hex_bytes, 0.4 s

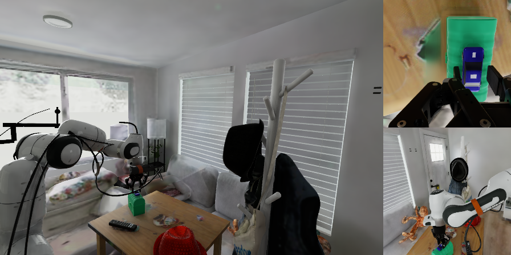R -317 526 1078, 0 100 0, -84 -1 -54, 40. Camera 647, 0 12 99, 100 -3 0

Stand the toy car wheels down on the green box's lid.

8018037397F87F97F475F
